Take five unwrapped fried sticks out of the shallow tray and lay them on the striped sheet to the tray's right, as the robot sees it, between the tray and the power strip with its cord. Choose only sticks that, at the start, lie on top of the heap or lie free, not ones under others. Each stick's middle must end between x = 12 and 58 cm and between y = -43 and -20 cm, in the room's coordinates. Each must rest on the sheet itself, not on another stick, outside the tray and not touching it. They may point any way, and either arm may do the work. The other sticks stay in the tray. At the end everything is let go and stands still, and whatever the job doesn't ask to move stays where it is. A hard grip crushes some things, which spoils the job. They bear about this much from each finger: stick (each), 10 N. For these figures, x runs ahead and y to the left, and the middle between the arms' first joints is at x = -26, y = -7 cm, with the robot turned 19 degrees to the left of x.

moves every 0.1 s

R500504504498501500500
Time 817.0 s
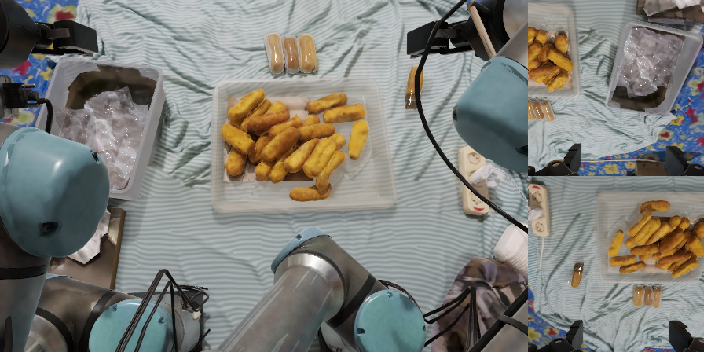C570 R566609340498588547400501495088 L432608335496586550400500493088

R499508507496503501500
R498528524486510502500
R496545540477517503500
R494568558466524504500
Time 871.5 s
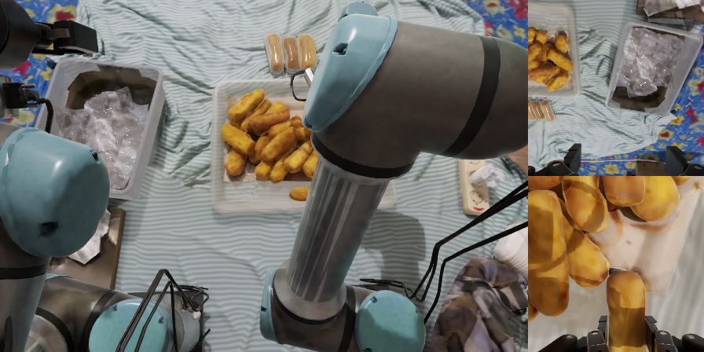C570 R550726386499600498462502593040 L432608335496586550400500493088

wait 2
R500495500
R500490500
R500474501
R501458502
R501446502
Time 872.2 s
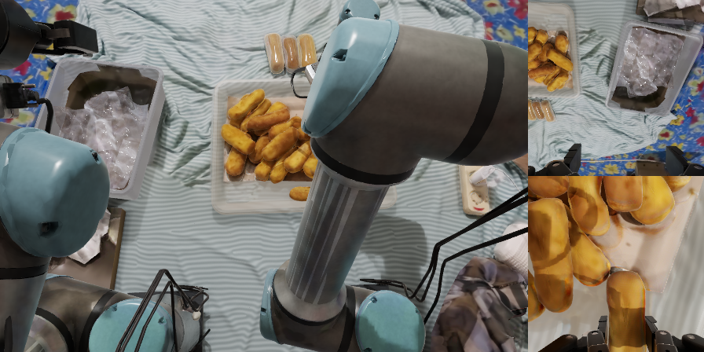C570 R549721386499600497462502593040 L432608335496586550400500493088

R501438502
R501445502
R501454501
R501469501
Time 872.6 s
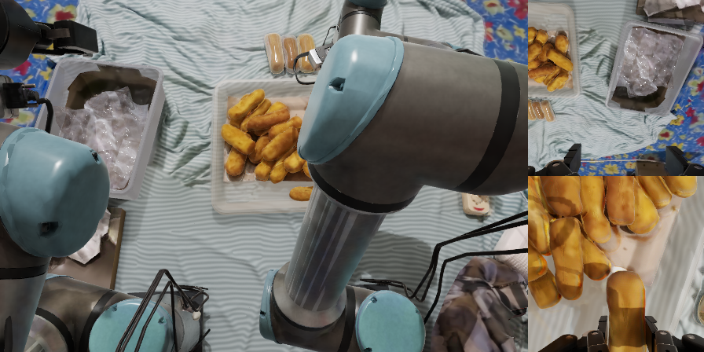C570 R550708387499600497462502593040 L432608335496586550400500493088

R501480501
R501489501
R501493501
R501496500
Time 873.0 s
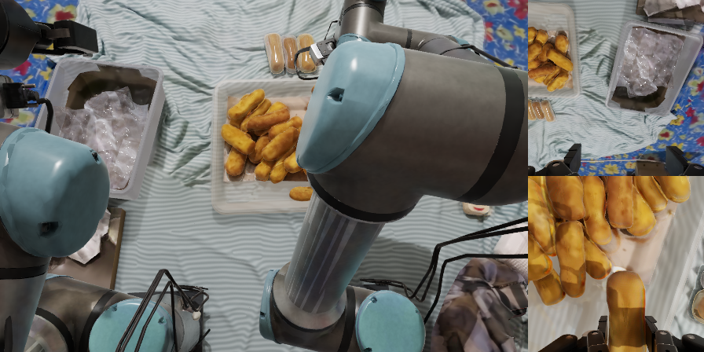C570 R550705387499600497462502593040 L432608335496586550400500493088

R501497500
R501498500
hold
hold
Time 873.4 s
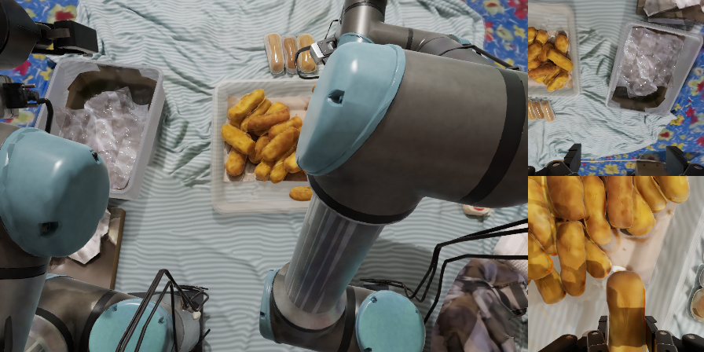C570 R550704387499600498462502593040 L432608335496586550400500493088

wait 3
R503499498
R506497496500501500500
R522496487500505500500
R537496479500509500500
R559497467500514500500
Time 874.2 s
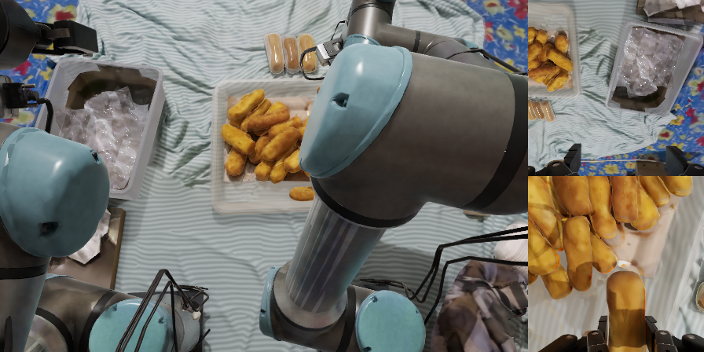C570 R554703384499600498466502594040 L432608335496586550400500493088

R575498459501518499500
R587499452501520499500
R593500448501521499500
R597502445501522499500
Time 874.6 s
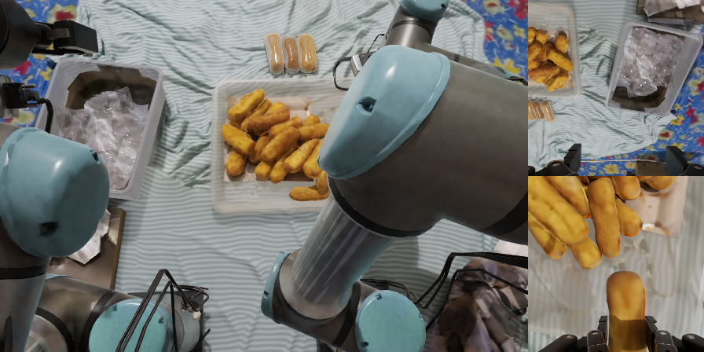C570 R574703374499600499481501598040 L432608335496586550400500493088

R598504444501523499500
R598514445501523499500
R597524445501522499500
R584539452500519499500
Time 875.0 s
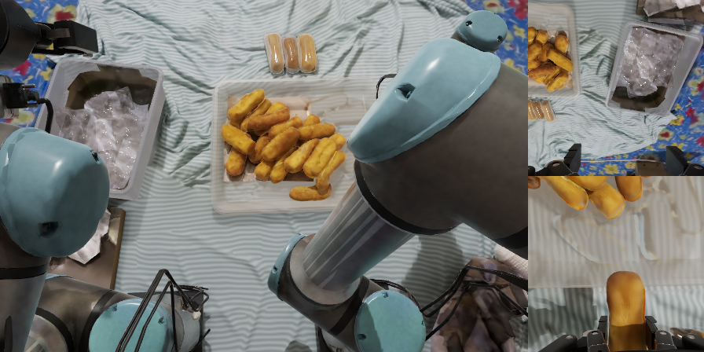C570 R598706362500600500499500600040 L432608335496586550400500493088

R572551458500516500500
R550556470500512500500
R532556480500508500500
R518545488500505500500
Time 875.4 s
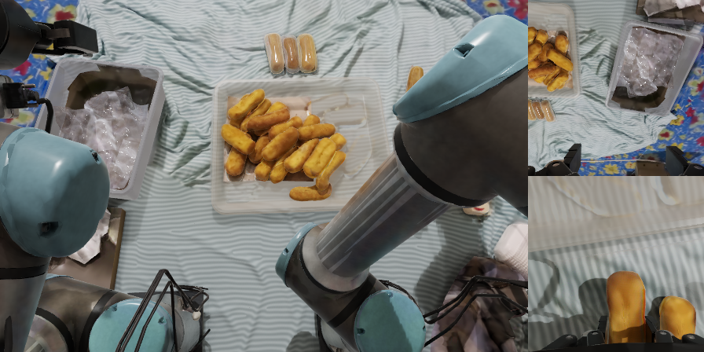C570 R612718354500600500511500599040 L432608335496586550400500493088

R508533494
R504521497
R501513498
R500507499500500500508
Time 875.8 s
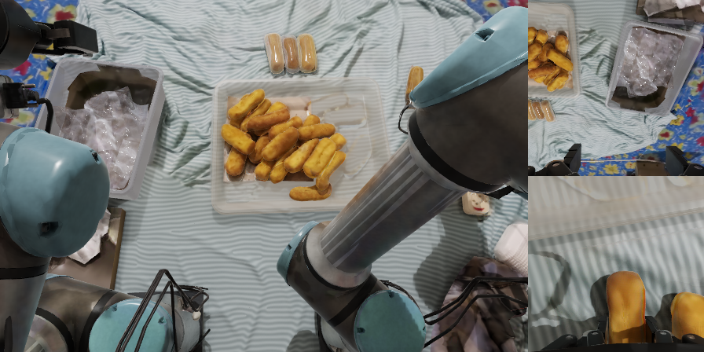C570 R614724353500600500512500599040 L432608335496586550400500493088

R500504499500500500508
R499503499500500500508
R499502499500500501508
R499502499
